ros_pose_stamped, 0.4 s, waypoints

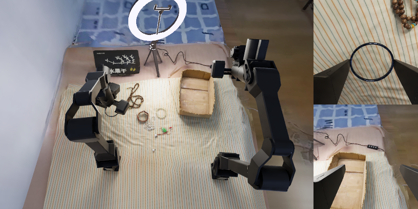R 353 -230 269, 73 -1 -69, 0 -100 2, 86. L 245 275 41, 1 -1 -100, -30 -95 1, 65. Camera -138 40 831, 47 2 -88, 7 -100 2
right_pose: {position: {x: 0.3529, y: -0.2300, z: 0.2693}, orientation: {x: 0.918, y: 0.007, z: 0.395, w: 0.010}}
right_gripper: {position: 0.0860}
left_pose: {position: {x: 0.2454, y: 0.2747, z: 0.0411}, orientation: {x: 0.988, y: -0.154, z: 0.004, w: 0.004}}
left_gripper: {position: 0.0650}

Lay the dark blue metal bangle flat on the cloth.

right_pose: {position: {x: 0.3528, y: -0.2300, z: 0.2695}, orientation: {x: 0.918, y: 0.006, z: 0.396, w: 0.010}}
left_pose: {position: {x: 0.3329, y: 0.2832, z: 0.0446}, orientation: {x: 1.000, y: -0.002, z: 0.008, w: 0.007}}
left_gripper: {position: 0.0583}
